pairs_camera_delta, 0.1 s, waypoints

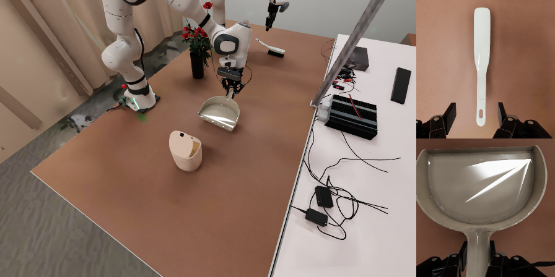R 129 -251 1012, -10 73 68, -85 -42 32, 34. L 484 -881 1390, 3 60 80, -57 67 -49, 62. Camera 770, -3 -61 -79

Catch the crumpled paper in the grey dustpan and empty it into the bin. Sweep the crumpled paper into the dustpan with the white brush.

R: position x=+5 y=+8 z=+10 rotation rx=-1.9 ry=-0.8 rz=-1.3 grip=-34 | L: position x=+0 y=+0 z=+0 rotation rx=+0.3 ry=-0.2 rz=+0.3 grip=-1
